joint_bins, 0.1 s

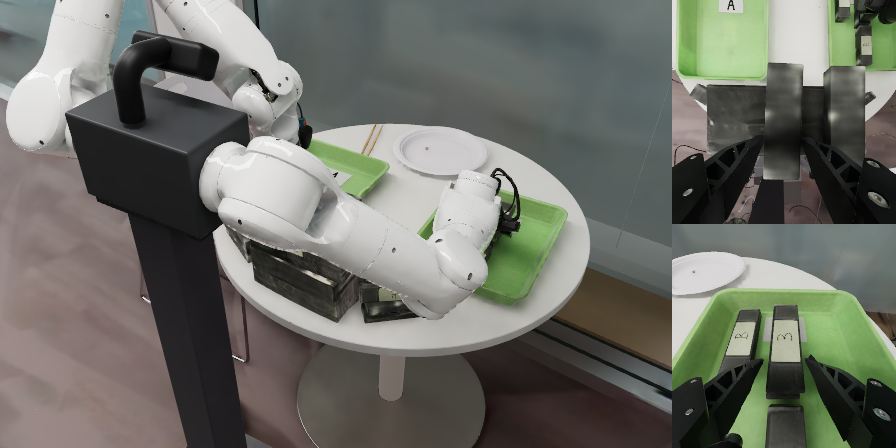R joints -52 -47 44 -67 66 34 -16, 630 -328 48, 70 -1 -71, -1 -100 0, 52. L joints -55 -89 36 -124 149 -2 42, 269 -40 223, 21 0 -98, -5 -100 -1, 41. Camera -537 -608 922, 69 41 -60, 50 -86 -1

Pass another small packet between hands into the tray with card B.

126 132 132 119 134 132 123 186 124 132 125 128 125 132 133 93
